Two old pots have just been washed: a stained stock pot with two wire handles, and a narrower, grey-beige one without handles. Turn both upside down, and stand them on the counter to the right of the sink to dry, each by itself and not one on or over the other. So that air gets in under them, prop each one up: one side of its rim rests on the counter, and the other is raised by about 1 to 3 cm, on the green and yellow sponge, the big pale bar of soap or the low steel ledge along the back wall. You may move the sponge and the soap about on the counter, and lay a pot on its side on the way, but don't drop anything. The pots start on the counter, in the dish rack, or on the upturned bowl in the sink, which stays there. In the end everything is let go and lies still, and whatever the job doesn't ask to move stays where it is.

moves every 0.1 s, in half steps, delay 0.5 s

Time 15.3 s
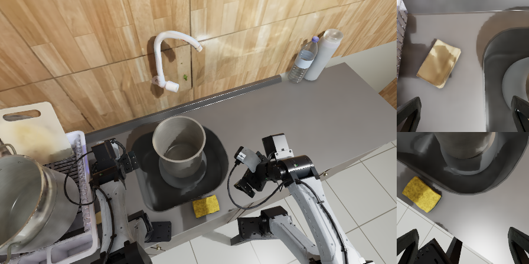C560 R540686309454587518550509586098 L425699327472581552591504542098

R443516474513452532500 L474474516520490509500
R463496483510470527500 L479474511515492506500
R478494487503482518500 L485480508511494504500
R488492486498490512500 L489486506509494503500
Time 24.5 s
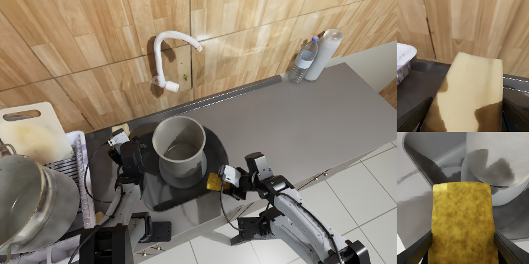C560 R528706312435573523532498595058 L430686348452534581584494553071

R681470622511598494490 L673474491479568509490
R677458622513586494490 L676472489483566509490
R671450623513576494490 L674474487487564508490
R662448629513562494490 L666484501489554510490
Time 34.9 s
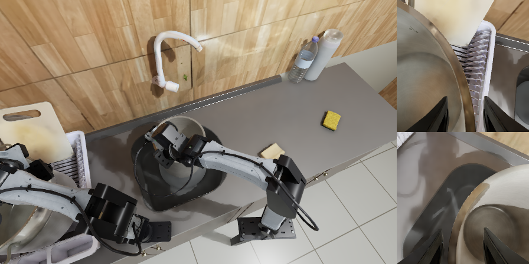C560 R467684333448578536557500582042 L380665308476581554582487556038

R499534496497498496464 L498514498496498499464
R501536496497498494464 L500514498496498499464
R501536496497498494486 L500512500498498498487
R503536493495498495494 L498512498
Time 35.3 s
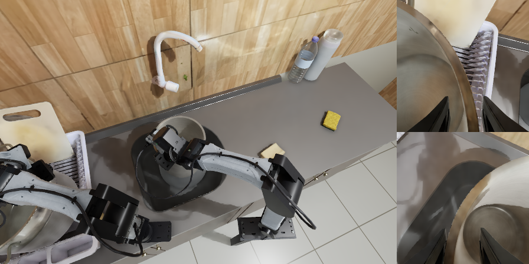C560 R467688334448577537557500582037 L379666308474580555582489555037

R505534493495496493494 L498512498
R505534491495496493494 L498512500
R505536491495496493494 L498512500
R507534493495496493494 L498512500
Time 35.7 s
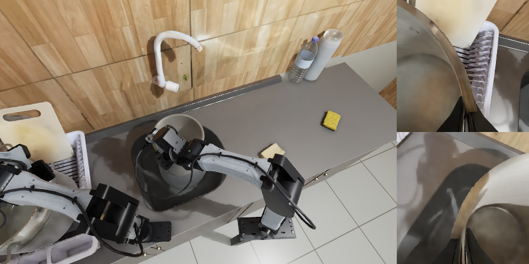C560 R466687334447576538558500581007 L379666308474580554582489556006

R507534493495496493494 L498512498
R505534493495496493494 L498512500
R505534491495496493494 L498512500
R505534491495496493494 L498512500
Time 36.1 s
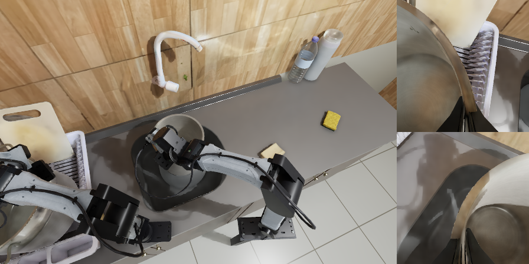C560 R466687335446575538559500581007 L380666308473580554582489556006

R505534493495496493494 L498512500
R505534493495496493494 L498512500
R505534493495496493494 L498512500
R505534491495496493494 L498512500
R505534491495496493494 L498512500
R505534491495496493494 L498512500
R507534493495496493494 L498512500
R507504493495496493494 L498492500
R505476493495496493494 L500472500496500503496
R505444491495496493494 L502442502495500505496
R507414491497496492494 L505414503495500509496
R512384488 L507380505498500514496
R515358492 L507356509502502524496
R517340495511500508494 L502346512503504530496
R509358503516500514494 L491380507503504532496
R514356502519502515494 L483384507501504534496
R522362497519502515494 L479396505499504535496
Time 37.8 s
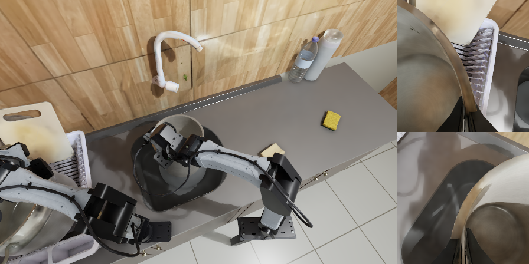C560 R467686333451580533557502582007 L381663308476583551581487558006

R529354491519500517494 L479390507499504535496
R520362497521500521494 L476406504502504538496
R512372502522500523494 L476426502502504536496
R507378505524500525494 L473444498501504534495
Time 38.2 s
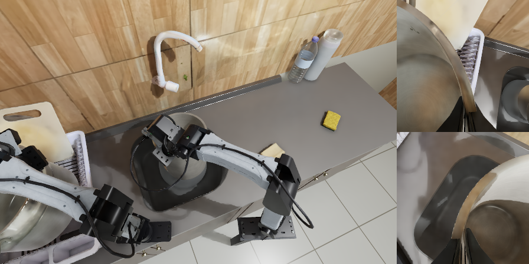C560 R469676331454584529557503582007 L385648310477582552581486558006

R501382508524500527494 L471448498501504534495
R500382510524500527494 L468444501502504536496
R500382510524500527494 L464442502504504538495
R500388510524500525494 L464444504504504538495
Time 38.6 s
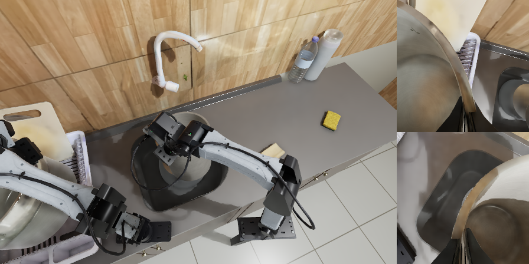C560 R472672329458587527557503582007 L386641311477583551581487558006

R499410508521500521494 L466456505503504532495
R501446508516502512494 L470468505502504526495
R497482509509502505494 L479476505503504520495
R491504509 L484482504504502514495
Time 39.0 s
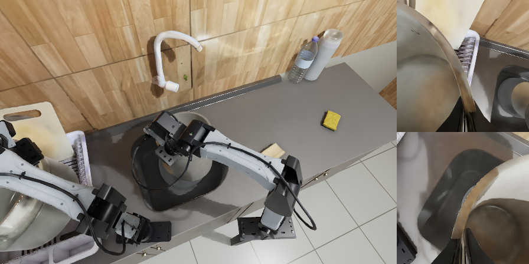C560 R473670329457586527557503582007 L387640311477583550580487558006

R491510507 L490488504504502510495
R489510506 L494490503503500506495
R491510505 L498494502
R491510505 L502496502
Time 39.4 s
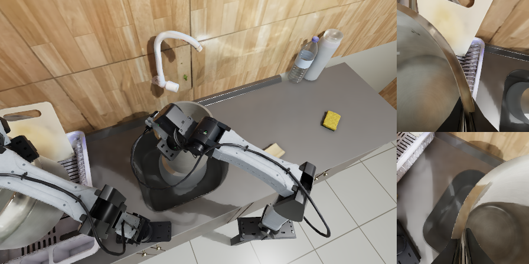C560 R474656329448578534557502582007 L384636310470581551582495557006

R492512503 L502496500
R496512503 L502496500
R498508500 L502496500
R502504500 L504496499
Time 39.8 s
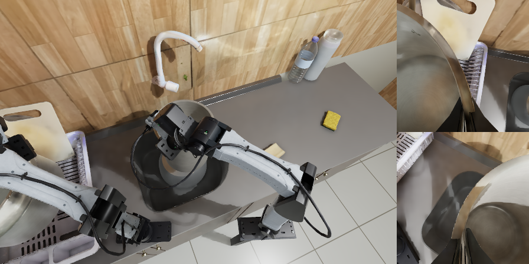C560 R474656329448578536558501582007 L383635311467579552583498556006

L504496499
L502496500
L502498502
L502498502
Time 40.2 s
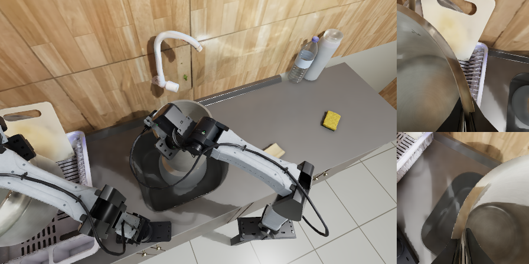C560 R473657330448578536558501582007 L382635311467579552583498556006

R521502521500508498494 L511500504502502500495
R543500544500518498494 L520504509
R558500560500524498494 L526508514500504500495
R575500569500530498494 L542516522500506498495
R581498564500532500494 L549522527499506496495
R579492555500530500494 L549526527497506494495
R582482548501530504494 L557528528497506494495
R586472545503532506494 L559528529497506496495
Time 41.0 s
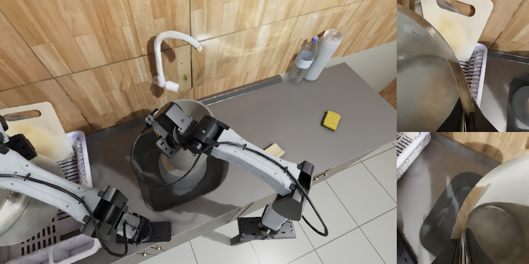C560 R474657333450578537560501580007 L384633311465578553583499555006

R590472543503532506494 L563530529495504497495
R591474541503534504494 L565526526495504497495
R593478538501534504494 L563524525496504499495
R592482534500532502494 L556526524494502499495
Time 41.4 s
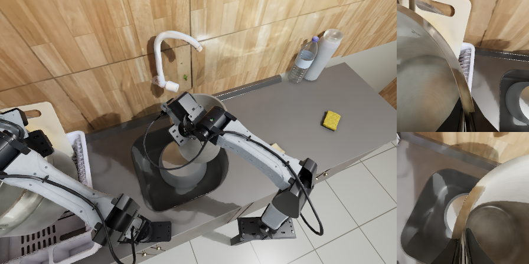C560 R485660345458580543571499570007 L394634316469577556587499549006

R597486527500534502494 L554528522494502499495
R601486523500534502494 L554528522491500497495
R598486519500534502494 L550528523491500497495
R600484519500534502494 L552530520490500500495
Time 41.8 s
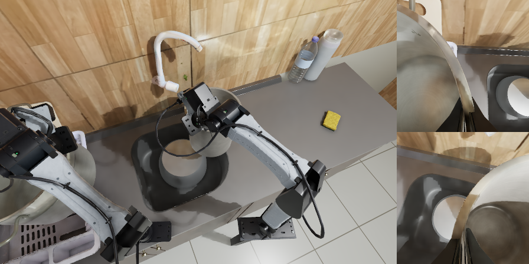C560 R496658354464579550581499559007 L409636321475577559591498541006

R601484515500534502494 L552532520490498500495
R599488511498534502494 L547532519488496502495
R602488506498534500494 L547532517488496502495
R602490502498536500494 L547534515486496504495
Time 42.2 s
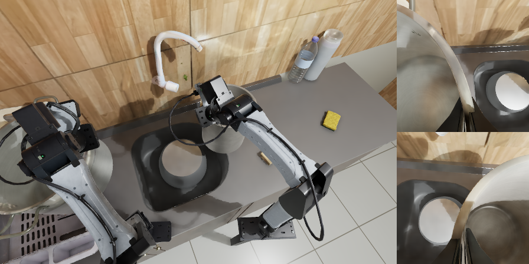C560 R509658361472579555589500545007 L423636325481576563595498531006

R599492497498534500494 L545538513485494506495
R598492495498536502494 L547540513485494506495
R598490493498538502494 L544542511485494508495
R592488494499538504494 L540544512485494510495
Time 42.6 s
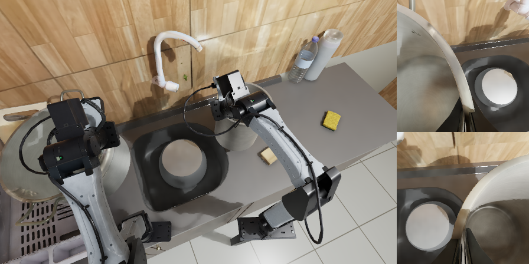C560 R523657367481578560595500531007 L438636328489575565598496521006

R588488494499538504494 L540546510486494512495
R586488493499538506494 L542546512486494514495
R582486491499538506494 L540548512484494517495
R580482492501540508494 L543552514485494519495
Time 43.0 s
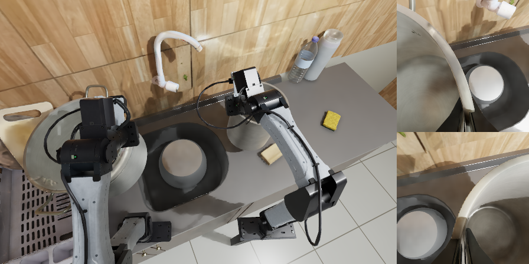C560 R537657370490578562599501515007 L452637330498575567599494510006

R578478494503540508494 L543556518483496521495
R572476495504538510494 L539558518483496523495
R574472497504540510494 L541560518486496524495
R576470496505542509494 L545560517486498526495
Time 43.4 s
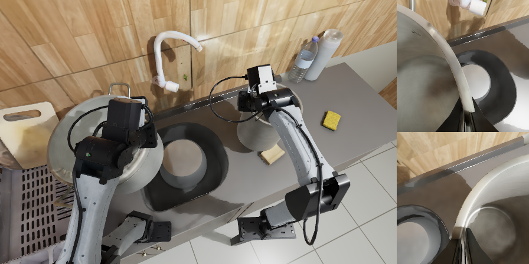C560 R549656373500577563600503498007 L466637331507574567600491499006

R572474497505540509494 L541560516488498528495
R574484497504540510494 L543560516488500528495
R576486496502542510494 L545560513490502528495
R568488497502538510494 L536558513492500530495
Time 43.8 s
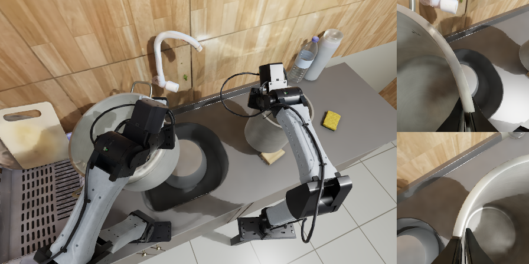C560 R560656374508577563598506481007 L480639331515574566599489489006

R572488497502540510494 L540558512492502530495
R574490493504540510494 L544558511495504531495
R569492491502538510494 L538558512495504531495
R573490489504540510494 L542554512496506529495
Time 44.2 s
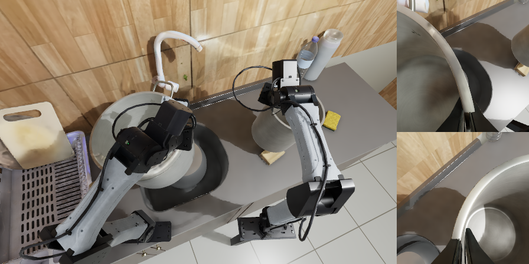C560 R571652375516575564593511464007 L493641331523574563597489478006

R577488488506542511494 L546550511498510529495
R569490487506540511494 L540548508498510529495
R574488482506542511494 L548548509500514528495
R576488482506544511494 L554548508500518528495
